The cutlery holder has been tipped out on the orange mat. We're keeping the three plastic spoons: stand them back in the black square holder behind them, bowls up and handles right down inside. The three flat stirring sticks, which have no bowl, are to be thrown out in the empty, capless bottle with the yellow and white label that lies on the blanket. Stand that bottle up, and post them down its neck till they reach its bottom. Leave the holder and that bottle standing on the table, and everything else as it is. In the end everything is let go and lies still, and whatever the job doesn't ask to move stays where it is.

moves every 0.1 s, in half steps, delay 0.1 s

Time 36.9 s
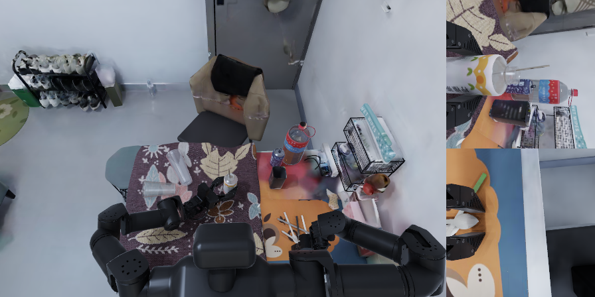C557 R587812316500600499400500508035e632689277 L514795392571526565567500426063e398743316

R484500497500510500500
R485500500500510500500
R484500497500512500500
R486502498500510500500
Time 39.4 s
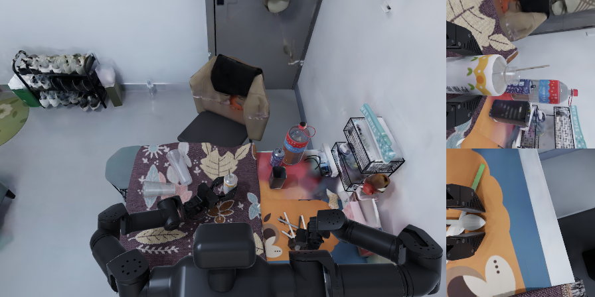C557 R584813320500600499403500525035e632691278 L514795392571526565567500426063e398743316

R500500500
hold
R500498500
hold
R502498501500500500464
R502500501500500500464
R499500502500500500473
R500500500500500500473
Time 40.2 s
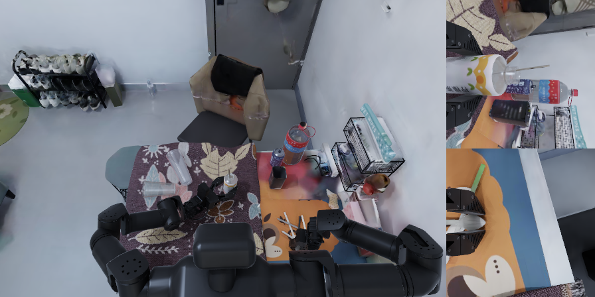C557 R584812319500600499403500525027e632691278 L514795392571526565567500426063e398743316

R500500500500500500473
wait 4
R500490500
R499480502
R501458504
R503442505
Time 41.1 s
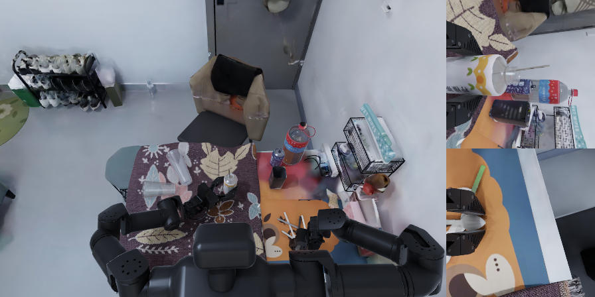C557 R584809319499600498403500525027e632689277 L514795392571526565567500426063e398743316

R499430525494512500490
R494426542485524502490
R488432561486528506490
R485440562484528510490
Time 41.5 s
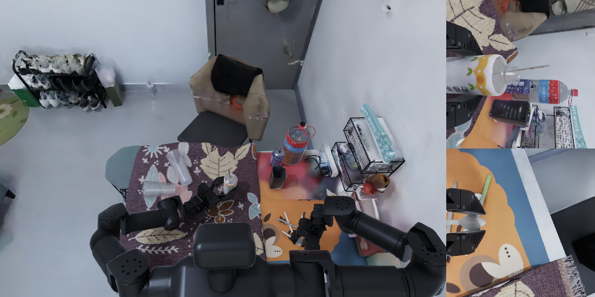C557 R583796323497599490407501537027e632688277 L514795392571526565567500426063e398743316

R486444561483530509490
R485446562483530509490
R484444562484532512490
R484444560485532514490
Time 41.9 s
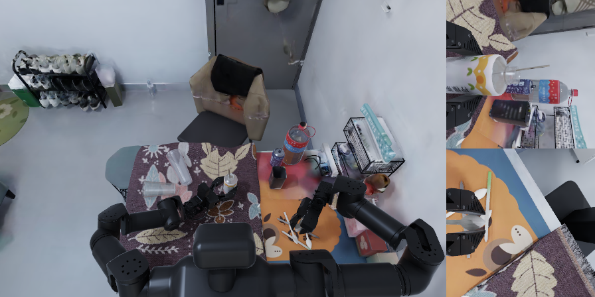C557 R579783335484596476419502559027e632696282 L514795392571526565567500426063e398743316

R487444559487530515490
R484446560487530515490
R484446560487532517490
R483448557486532519490
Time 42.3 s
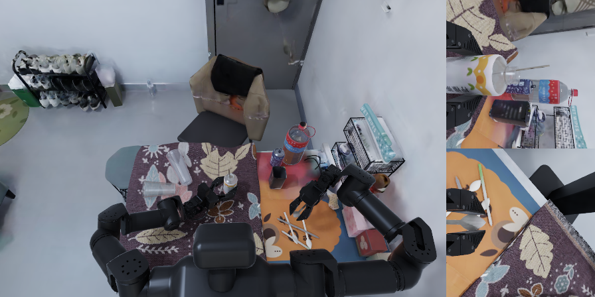C557 R577774345470591471432501574027e632702286 L514795392571526565567500426063e398743316

R485450556489532517490
R485450558490530518490
R485452556490530520490
R483454556492532520490
